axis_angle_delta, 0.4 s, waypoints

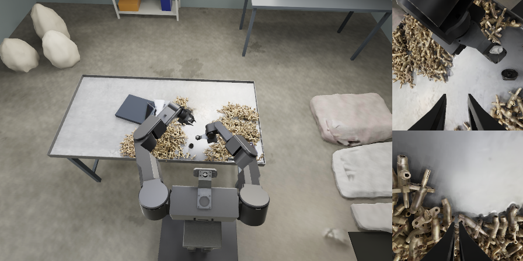R 518 -58 53, 5 -13 -99, 98 18 3, 5. L 572 76 192, -5 -65 -76, -73 54 -42, 26. Camera -194 29 1373, 52 2 -86, 5 -100 1

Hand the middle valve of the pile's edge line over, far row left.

right position: 1.1 2.3 5.3; rotation: 0.30 -0.26 0.92 27.1; gripper: 0.0
left position: 0.0 0.0 0.1; gripper: 2.7
